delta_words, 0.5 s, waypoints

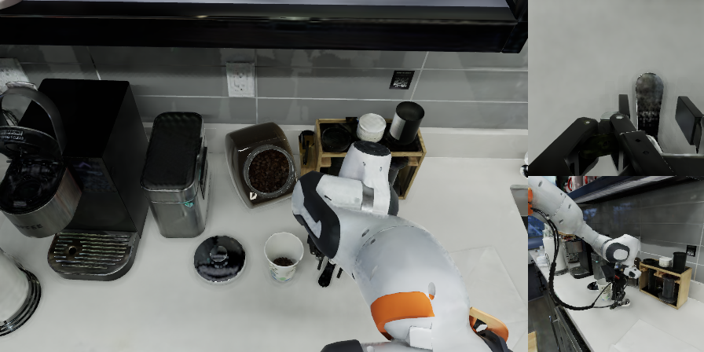R 151 925 437, -13 96 -25, -91 -2 40, 43. Camera 972, 0 79 61, 100 0 0

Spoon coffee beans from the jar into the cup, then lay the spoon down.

R left 1 down 7 away 12 tipright 1 open 1
